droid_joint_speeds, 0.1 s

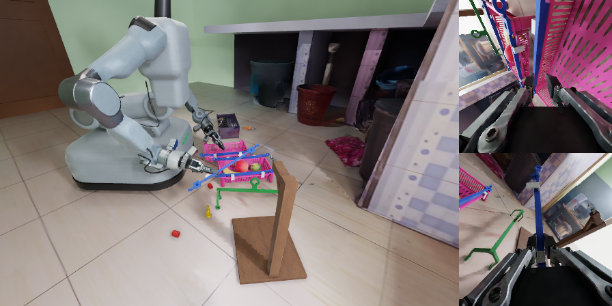R joints -92 29 -27 100 3 5 77, 250 -370 224, 96 -17 -20, 4 -65 76, 15. L joints 87 -45 10 -93 89 5 -9, 256 113 80, 62 -55 -56, -19 58 -79, 23. Camera 328 -1060 712, -2 87 -49, 100 3 0

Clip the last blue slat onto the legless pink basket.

[0.10, 0.04, 0.04, 0.08, -0.68, -0.21, -0.20, 1.00, 0.11, 0.38, -0.29, -1.12, -0.52, -0.14, 1.16, 0.76]
